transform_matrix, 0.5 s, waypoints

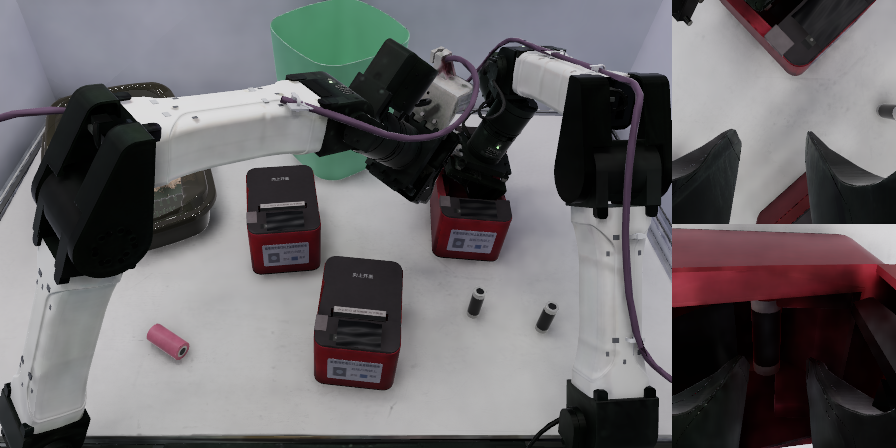R 450 -253 52, 3 31 -95, 100 -7 1, 38. L 344 -126 173, 49 -56 -67, -76 -65 -1, 39. Camera -243 3 699, 69 -2 -72, -1 -100 2
right matrix: 0.067 0.997 0.033 0.450 0.948 -0.074 0.309 -0.253 0.311 0.011 -0.950 0.052; gripper: 0.038
left matrix: 0.433 -0.756 0.491 0.344 -0.511 -0.655 -0.557 -0.126 0.742 -0.010 -0.670 0.173; gripper: 0.039

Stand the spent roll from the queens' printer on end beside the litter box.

right matrix: 0.086 0.996 0.012 0.444 0.954 -0.085 0.288 -0.258 0.288 -0.013 -0.958 0.027
left matrix: 0.443 -0.751 0.490 0.344 -0.509 -0.661 -0.552 -0.126 0.738 -0.005 -0.675 0.174
